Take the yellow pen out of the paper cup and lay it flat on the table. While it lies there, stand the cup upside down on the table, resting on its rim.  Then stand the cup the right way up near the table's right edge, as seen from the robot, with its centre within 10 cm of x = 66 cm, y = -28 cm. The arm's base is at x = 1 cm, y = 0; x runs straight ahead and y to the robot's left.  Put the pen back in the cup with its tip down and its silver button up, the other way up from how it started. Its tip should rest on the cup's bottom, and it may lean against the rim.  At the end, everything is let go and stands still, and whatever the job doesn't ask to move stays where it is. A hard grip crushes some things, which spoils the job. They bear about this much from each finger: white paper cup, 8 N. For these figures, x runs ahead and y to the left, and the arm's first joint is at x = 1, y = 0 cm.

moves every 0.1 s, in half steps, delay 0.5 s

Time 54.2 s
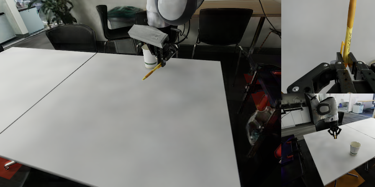C538 R517577404507597523423490564016e582440334

R490426654566474461490
R489436658569472459490
R485448654567472460490
R479456648566472464490
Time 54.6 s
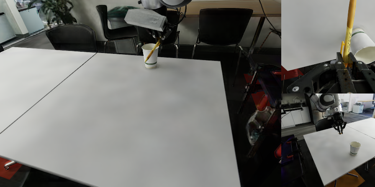C538 R517561421516588545414489550015e582442328

R477464617554476473490
R477468592543482481490e465592495
R478468558528488489490e482552501
R481466535518494496490
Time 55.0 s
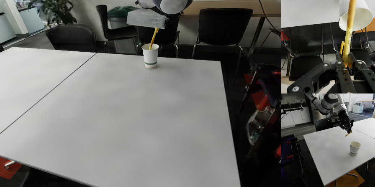C538 R517553443522567570406495535015e575453323

R483462520511496503490
R486460511507498504490
R489462508506498506490
R491466508506500506490
